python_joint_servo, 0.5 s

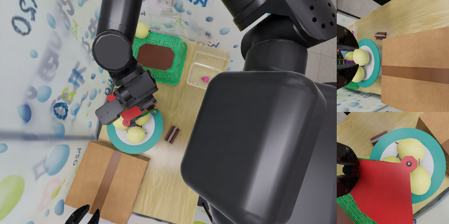R joints -112 -34 118 -124 -157 47 -59, 265 -92 328, 1 -4 -100, 75 -65 4, 16. L joints -66 90 -71 -116 -146 -12 74, 335 296 380, -11 -56 -82, 99 -11 -6, 27. Camera 156 19 973, 4 -15 -99, -97 -25 0
right.servo_j([-1.952, -0.589, 2.056, -2.172, -2.735, 0.823, -1.024])
right.gripper.move(0.016)
left.servo_j([-1.153, 1.574, -1.242, -2.018, -2.547, -0.216, 1.292])
left.gripper.move(0.027)

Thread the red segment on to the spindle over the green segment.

right.servo_j([-1.918, -0.609, 2.062, -2.172, -2.673, 0.820, -0.985])
right.gripper.move(0.000)
left.gripper.move(0.028)
